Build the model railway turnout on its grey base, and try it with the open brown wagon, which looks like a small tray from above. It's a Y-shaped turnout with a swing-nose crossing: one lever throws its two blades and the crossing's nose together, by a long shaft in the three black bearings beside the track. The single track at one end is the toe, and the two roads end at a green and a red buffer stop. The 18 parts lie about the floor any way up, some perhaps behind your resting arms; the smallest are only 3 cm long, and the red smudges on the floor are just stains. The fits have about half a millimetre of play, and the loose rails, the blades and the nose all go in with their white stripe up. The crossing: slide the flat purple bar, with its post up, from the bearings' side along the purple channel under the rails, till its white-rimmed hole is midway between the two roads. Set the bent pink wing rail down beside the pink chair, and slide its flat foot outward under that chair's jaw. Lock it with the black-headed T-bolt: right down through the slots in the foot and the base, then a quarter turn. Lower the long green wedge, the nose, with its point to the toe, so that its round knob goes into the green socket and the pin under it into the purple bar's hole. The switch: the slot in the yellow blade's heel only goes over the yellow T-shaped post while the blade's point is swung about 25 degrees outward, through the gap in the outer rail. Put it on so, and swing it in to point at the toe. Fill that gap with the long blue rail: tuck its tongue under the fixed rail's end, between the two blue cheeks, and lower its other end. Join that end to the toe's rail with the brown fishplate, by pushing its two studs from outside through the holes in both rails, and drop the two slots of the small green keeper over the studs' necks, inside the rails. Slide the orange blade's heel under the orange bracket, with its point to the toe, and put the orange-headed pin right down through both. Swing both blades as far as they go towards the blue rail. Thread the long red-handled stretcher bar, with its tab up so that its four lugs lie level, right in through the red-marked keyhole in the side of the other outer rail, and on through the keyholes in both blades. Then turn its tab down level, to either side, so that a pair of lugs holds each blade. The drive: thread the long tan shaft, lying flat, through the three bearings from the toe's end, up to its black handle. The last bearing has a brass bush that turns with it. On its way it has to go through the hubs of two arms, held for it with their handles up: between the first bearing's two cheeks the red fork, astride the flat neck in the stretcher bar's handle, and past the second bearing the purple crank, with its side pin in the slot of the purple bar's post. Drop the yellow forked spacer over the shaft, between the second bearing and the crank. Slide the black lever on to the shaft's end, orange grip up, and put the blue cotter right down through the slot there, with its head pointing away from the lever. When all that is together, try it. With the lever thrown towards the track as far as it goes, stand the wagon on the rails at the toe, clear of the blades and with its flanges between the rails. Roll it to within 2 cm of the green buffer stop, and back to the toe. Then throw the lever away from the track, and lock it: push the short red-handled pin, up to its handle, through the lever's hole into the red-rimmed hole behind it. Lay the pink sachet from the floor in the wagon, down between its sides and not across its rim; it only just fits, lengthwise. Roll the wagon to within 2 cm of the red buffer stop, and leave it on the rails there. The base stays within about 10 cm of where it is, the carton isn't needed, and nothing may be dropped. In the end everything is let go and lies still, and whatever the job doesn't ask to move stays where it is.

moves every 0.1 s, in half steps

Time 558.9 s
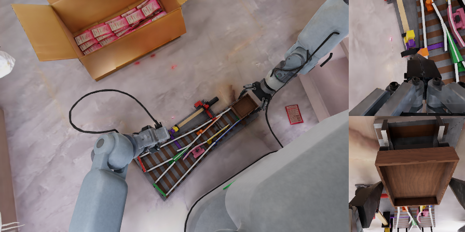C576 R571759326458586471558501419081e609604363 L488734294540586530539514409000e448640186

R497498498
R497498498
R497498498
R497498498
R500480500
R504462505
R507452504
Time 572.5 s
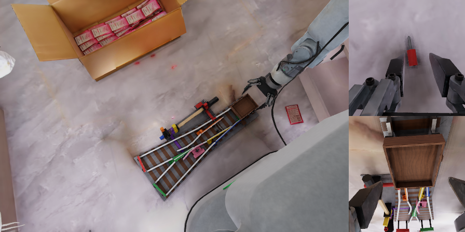C576 R573749328458586471558501419083e614595363 L414763195501586551600500499030e457618158

L491500492
L493498496
L495498497
L497500498
L497500498
L497500498
L497500498
L497500498
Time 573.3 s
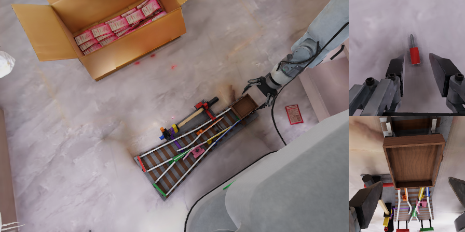C576 R573749328458586471558501419083e614595363 L413763195500586551600500500030e457619158

hold
hold
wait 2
L502516501500490500500
L501532506500482500500
L504524505500488500500
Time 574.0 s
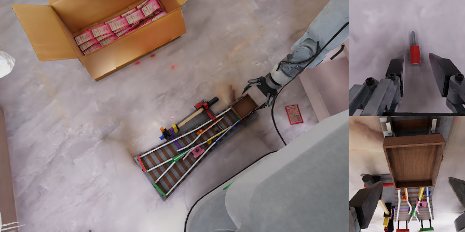C576 R573749328458586471558501419083e614595363 L414767195497586550600500507030e459621158

L498518506499490502500
L495520504499488502500
L503522509503490499500
L501514506500494500500
L496510502
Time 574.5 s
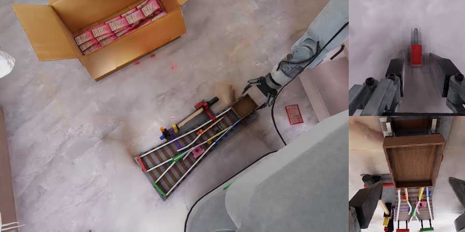C576 R573749328458586471558501419083e614595363 L413771196492587549599501514030e461625158

L498510506
L500510507
L501512503
L499512504
L499510504
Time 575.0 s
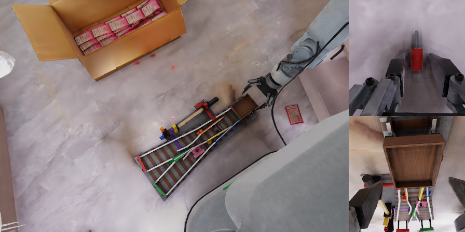C576 R573749328458586471558501419083e614595363 L413774197492587549599501514030e462628159

L500506500
hold
hold
hold
L500500500500500500470
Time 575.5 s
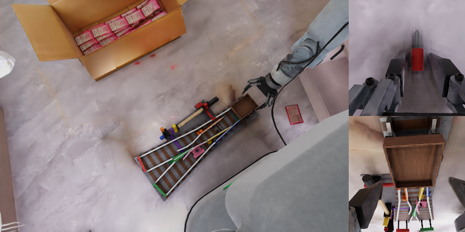C576 R573749328458586471558501419083e614595363 L413774197492587549599501514025e462629159

L500500500500500500470
L500500500500500500481
L500500500500500500488
L500500500500500500488
L500500500500500500488
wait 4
L512460518502516501490
L523420534502532501490
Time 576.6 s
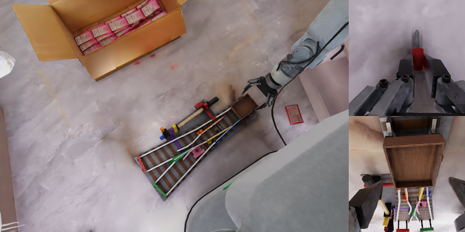C576 R573749328458586471558501419083e614595363 L415770198495587550600501507013e460625159

L530422553502532501490
L542448563503524499490
L555464562501522498490
L534476543501514498490
L533480548503512499490
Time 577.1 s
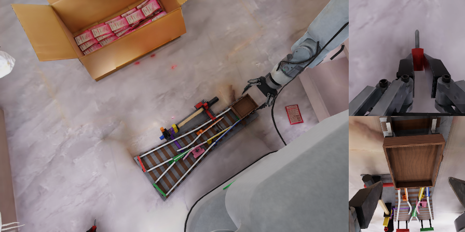C576 R573749328458586471558501419083e614595363 L421759210503586550599503489013e451609161

L539480554502514501490
L546474568503518499490
L533482548501512498490
L533486548501510498490
L538486556500512500490
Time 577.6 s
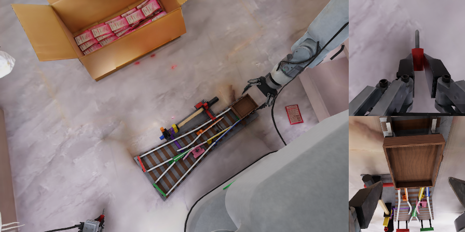C576 R573749328458586471558501419083e614595363 L430755221508587549598503479013e448605164

L546480573502516501490
L530484553504512501490
L532486554504510501490e505506496
L537490557502512501490
L546486575503514499490
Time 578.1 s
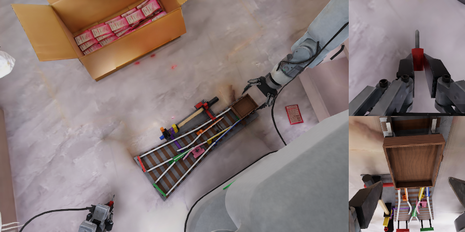C576 R573749328458586471558501419083e614595363 L438753234513587548595504468013e448605164

L532488554503508499490
L531488556504508498490
L538492558503512499490
L545488574504514501490
L534490551503508499490
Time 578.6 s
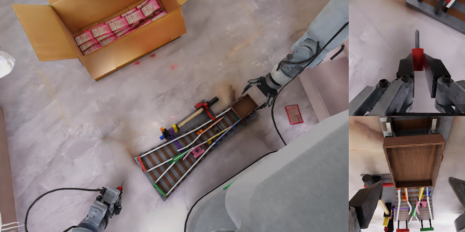C576 R573749328458586471558501419083e614595363 L446751247517586548591505459013e449611164

L533492552503508499490
L539496557500512500490
L549490575503514499490
L532490554504510501490
L533492552503510499490
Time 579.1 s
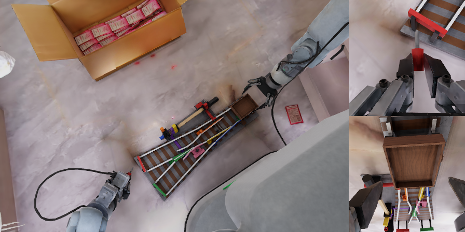C576 R573749328458586471558501419083e614595363 L453751258520587546587505451013e452619164

L538498556500512500490
L546492575504514501490
L531492551504510501490
L532494550503510499490
L536500555500514500490
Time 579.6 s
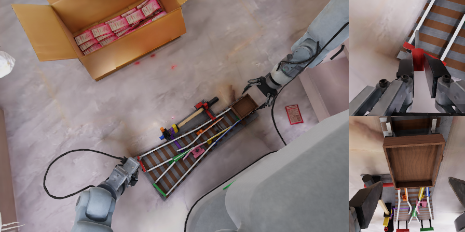C576 R573749328458586471558501419083e614595363 L462751271525587543582506442013e453629168

L545498570503516499490
L528496549503510499490
L525498545502512501490
L527504544501516503490
L531502548503514499490e511542531
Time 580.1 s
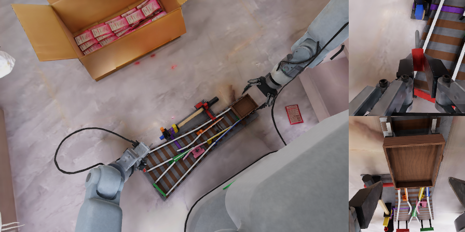C576 R573749328458586471558501419083e614595363 L470752283530586541573507432013e455639175

L519504536500512500490e509534527
L514502530500508500490
L504498519
L507502512502508501490
L507506512501512503490
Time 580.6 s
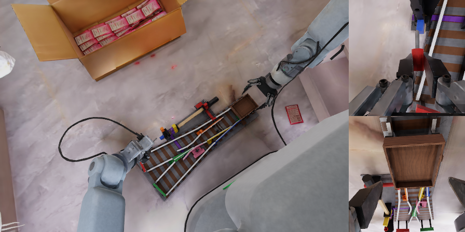C576 R573749328458586471558501419083e614595363 L473752289533586539568507427014e456644180

L509504515500512500490
L507504514500510500490
L506504513501510503490
L508504513502512501490
L507502512500510500490
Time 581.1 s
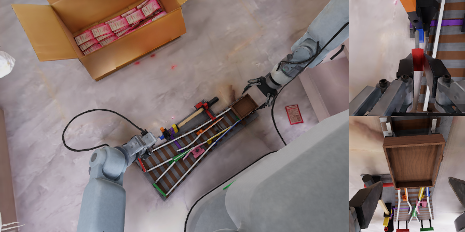C576 R573749328458586471558501419083e614595363 L476753292536586535560508420014e455647184

L501502506
hold
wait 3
L503502502
L507502507
L511502509
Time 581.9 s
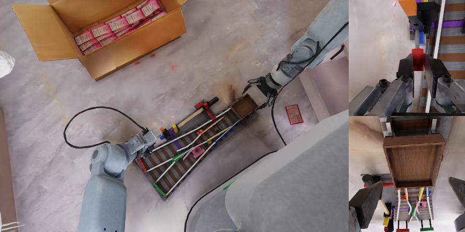C576 R573749328458586471558501419083e614595363 L477754293536587535559508419014e455648186

L511500509
L506500506
L502498504
L502498501
L504498501
L504498501
L505498503
L504498505
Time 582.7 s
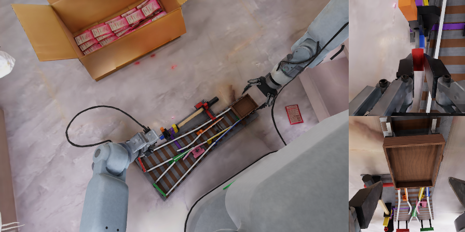C576 R573749328458586471558501419083e614595363 L478754294536587534559508420014e456649187

L503498507
L501496506
L502496504
L504498501
L504496501
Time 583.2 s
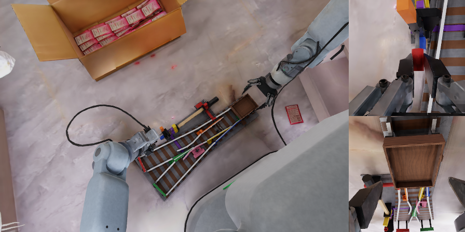C576 R573749328458586471558501419083e614595363 L478754295536587535559508420014e456649187

L507498500
L507498500
L506498502
L505498503
L505498503
L505498503
L504498501
L504498501
L504500501
L504500501
L504498501
L504498501
L504500501
L504500501
L504498501
L504498501
L504498501
L506498502497500498490
L505498503495500497490
L504498505
L496500502
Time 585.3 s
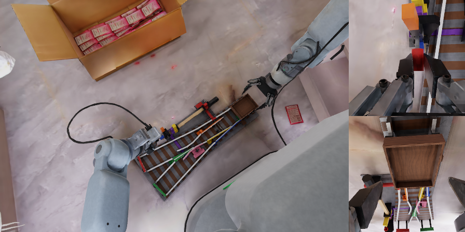C576 R573749328458586471558501419083e614595363 L480754295537587533559505419014e456650189

L496500499
hold
L499500502
L499500504498500499490
L501500506
L498500506497498498490
L501500503
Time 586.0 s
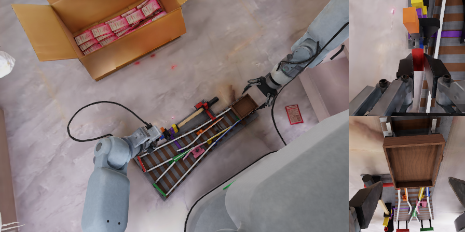C576 R573749328458586471558501419083e614595363 L480754296538587531559503419014e456651190

hold
L499502502
L501502503
hold
L498500503
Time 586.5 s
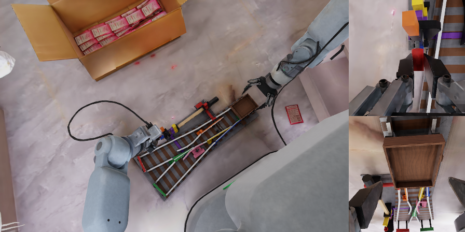C576 R573749328458586471558501419083e614595363 L481754296538587531559503419014e456651190

hold
L498500503
L499498502
L501498503
L502500501
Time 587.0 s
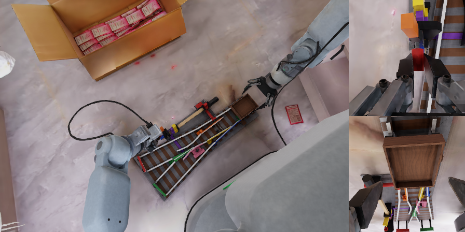C576 R573749328458586471558501419083e614595363 L481754296538587531559502420014e456651191

hold
L502500504
L502500504
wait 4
L502500501
L504500505
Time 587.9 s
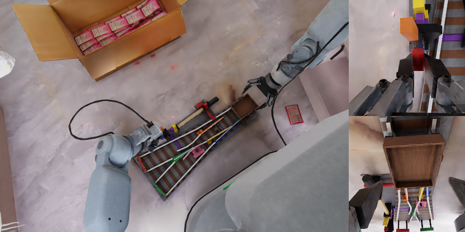C576 R573749328458586471558501419083e614595363 L482754297538587531559503420014e456652191

L508500505
L510498507
L507498504
L503500502
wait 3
L500500500
L500500500500500500516
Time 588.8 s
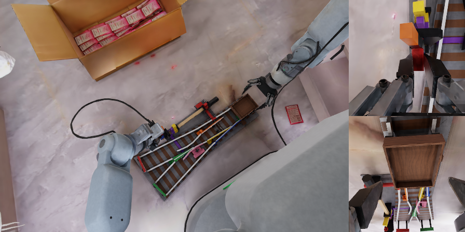C576 R573749328458586471558501419083e614595363 L483754298538587531559503420014e457652191

L500500500500500500516
L500500500500500500513
L500500500500500500505
hold
hold
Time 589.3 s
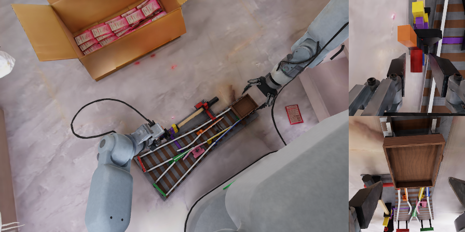C576 R573749328458586471558501419083e614595363 L483754298538587531559503419028e456652191

hold
L494480498
L492462495
L487450494
L490450493
L491450492
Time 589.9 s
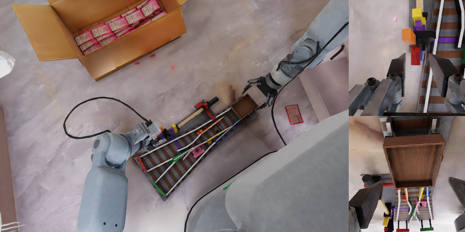C576 R573749328458586471558501419083e614595363 L481745296538587531559502420029e454648189

L491450492
L493468496
L498486499
hold
hold
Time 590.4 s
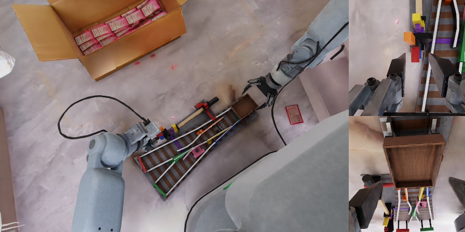C576 R573749328458586471558501419083e614594363 L480740296538587531559503419029e452645187

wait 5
R507496512505512492500
R514492523511522483500
R525500521513526480518
R534514517512526477518
R547524509512524474513
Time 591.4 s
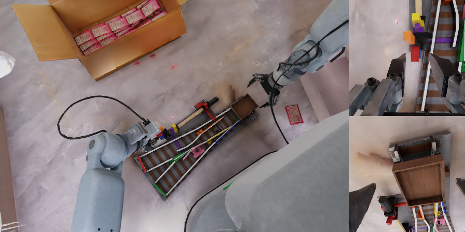C576 R579751334470595488541502409099e614592363 L480740296538587531559503420029e452645187

R551526507513522473500
R559526498511520472500
R563524491511518472500
R540514490506510483500
R539512485504508483500
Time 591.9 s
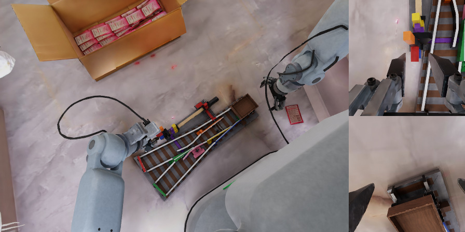C576 R593757334491600501527503404100e612597363 L480740296538587531559503420029e452645187

R557516489506510476500
R549514484504508479500
R548510481504506479500
R560510482506506476500
R555510478504506479500
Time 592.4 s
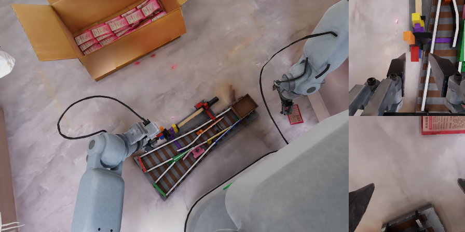C576 R608759331512599506520504402100e609602363 L480740296538587531559503420029e452645187

R554510476503504478500
R557508475504504476500
R553508477503502478500
R532506487502502487500
R523510491502500489500
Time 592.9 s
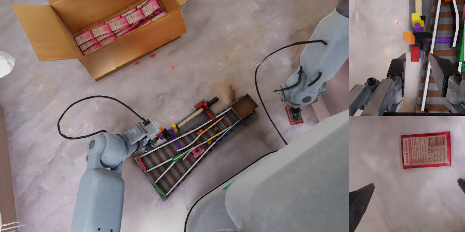C576 R620761326529595508518502402100e606609362 L480740296538587531559503420029e452645187

R524512492502500489500e469524496
R525512488500500488500e464524496
R522510495501500491500
R519508496500500493500
R517508496502500494500
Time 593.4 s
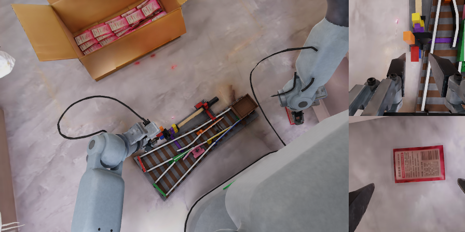C576 R625763323537593508518501402100e601614361 L480740296538587531559503420029e452645187

R514508497502500494500e470514495
R512506496502500494500e466512494
R513506499502498494500
R513506499
R507504500
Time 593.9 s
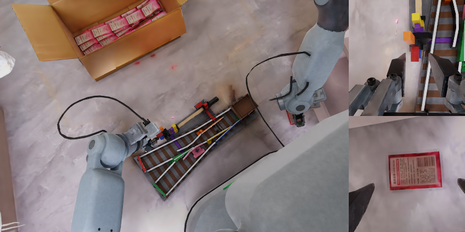C576 R627765322541591508518501402100e596617360 L480740296538587531559503420029e452645187

R502500504e491500499
R502500504
R501500506
hold
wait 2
R506516502
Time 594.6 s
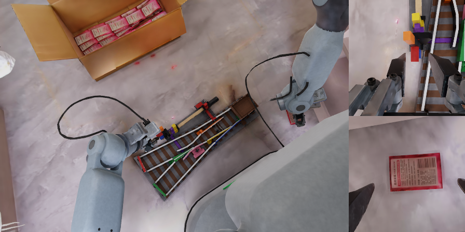C576 R628765322541591509518501402100e595617360 L480740296538587531559503420029e452645187

R512532500
R511526498
R508522498
R506524499e488520492
R506524499e487520491
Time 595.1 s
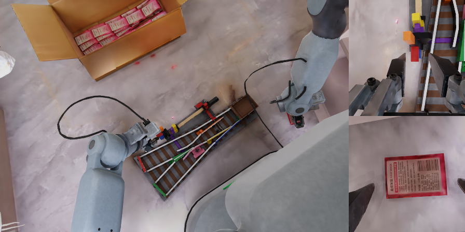C576 R630771322541591509518501402100e595622358 L480740296538587531559503420029e452645187

R507516500
R507512500
R506514499
R504512501
R504512501
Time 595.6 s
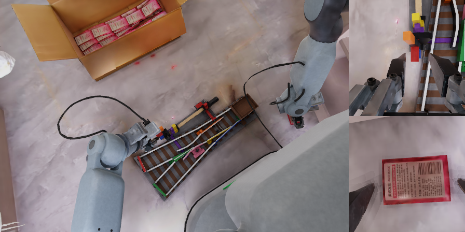C576 R631774322541591509518501402100e594625357 L480740296538587531559503420029e452645187

R503514499
R503514499
R500508500
hold
hold
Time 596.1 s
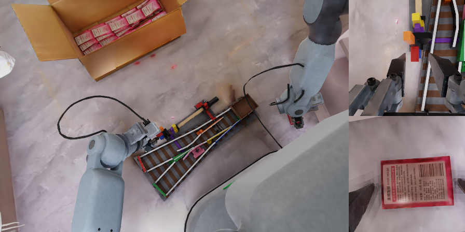C576 R632776322541591509518501402100e594627356 L480740296538587531559503420029e452645187

hold
R497500498500500500460
R498500499498500499460
R500500500498500499460
R498502506502500501460
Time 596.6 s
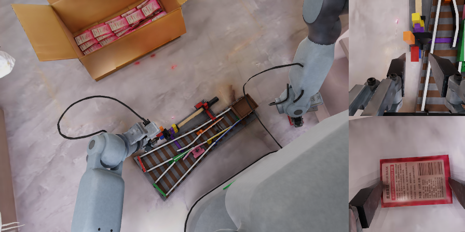C576 R632776321542591508518500402081e594626356 L480740296538587531559503420029e452645187

R499502504502500501460
R501502506502500501460
R499502504
R499502504
R499502504
R499502504
R499502504
R499502504
R499502504
R499502504
R499502504
R499502504
R499502504
R499502504
R499502504
R478474500504512505490
R456446495505526510490
R437440490503532514490
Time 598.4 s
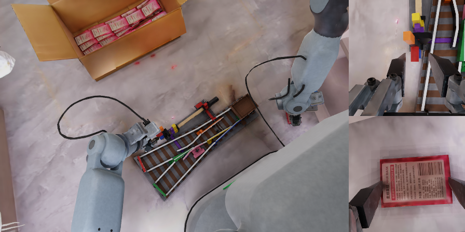C576 R626770321538592506506503400081e597620359 L480740296538587531559503420029e452645187

R433452490503534514490
R431460493503534514490
R429464495505534515490
R453478498503520509490
R453478498502520508490
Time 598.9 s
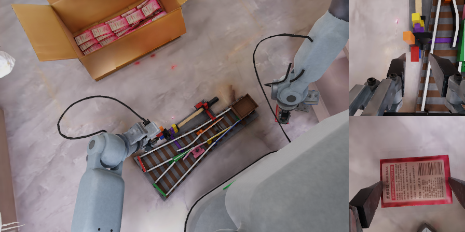C576 R612762320529596499480505402081e605610362 L480740296538587531559503420029e452645187

R443474499503530509490
R453480503503520509490
R453480503503520509490
R446474503505528510490
R452480504503520509490
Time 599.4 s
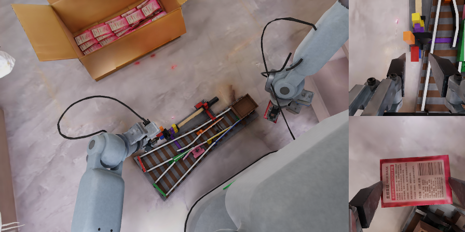C576 R599756321521598497459506409081e610605362 L480740296538587531559503420029e452645187

R453480503503520509490
R445476505504528512490
R453480506503520509490
R454482508505520508490
R446478510503528509490
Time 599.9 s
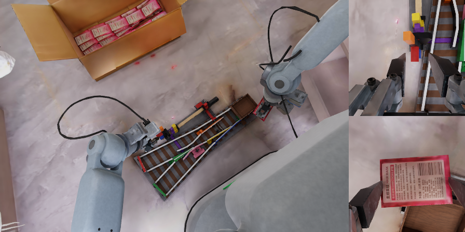C576 R587752323513599497441505420081e614603362 L480740296538587531559503420029e452645187

R456482509502520508490
R462486511505518508490
R461486508505522508490
R460486507502520508490
R475490505501512506490
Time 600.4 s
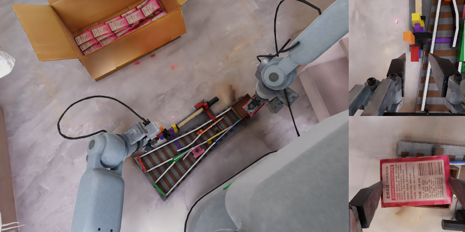C576 R577748325505600499428503431081e617602362 L480740296538587531559503420029e452645187

R481498504502510504490
R481502504501512503490
R483506504501510503490
R486506507502508504490
R486504503501508503490
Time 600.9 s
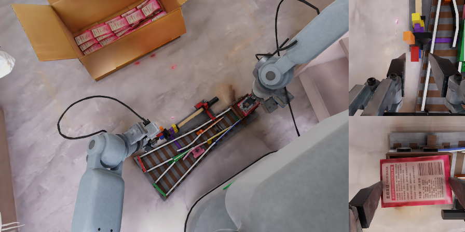C576 R573749327502600499422501438081e618603362 L480740296538587531559503420029e452645187

R486504503501508503490
R487504506502508501490
R491504503502506501490
R493502503
hold
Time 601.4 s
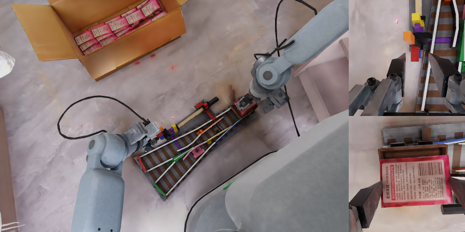C576 R570750327501600500419501441081e617605362 L480740296538587531559503420029e452645187

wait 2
R502504501
R502510501
R501512498
R499512497
R499510497
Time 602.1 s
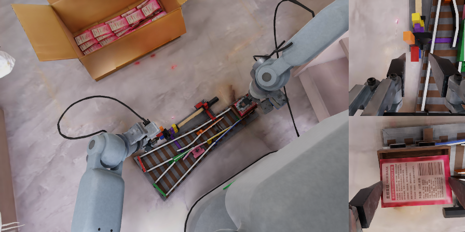C576 R571752327501600501419501441081e616606361 L480740296538587531559503420029e452645187

R500508500
R500506500
R500506500
R499506497
R499506497
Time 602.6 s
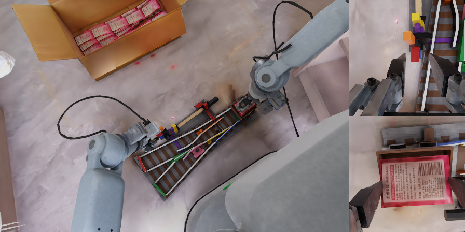C576 R571754327501600501419501441081e616607361 L480740296538587531559503420029e452645187

R499506497
R500504500
R501504498
R501504498
R501504496
